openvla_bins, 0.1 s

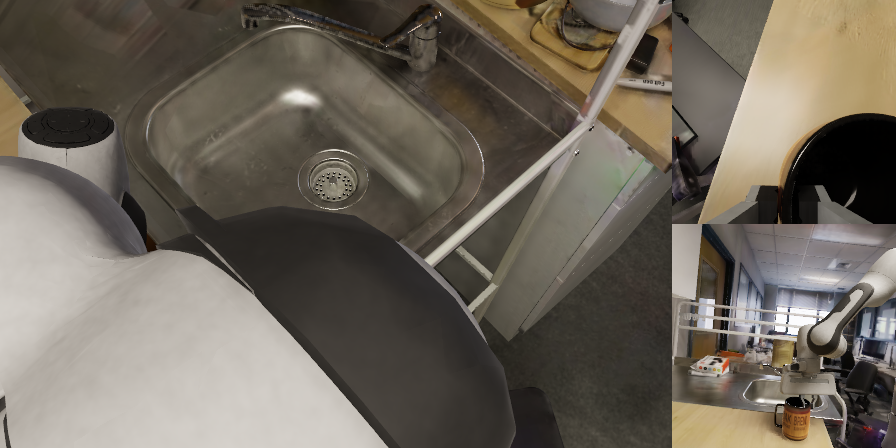R -264 110 746, -18 67 72, -81 -52 28, 10. Camera 965, 0 -47 -88

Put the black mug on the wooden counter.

128 128 128 128 128 128 0
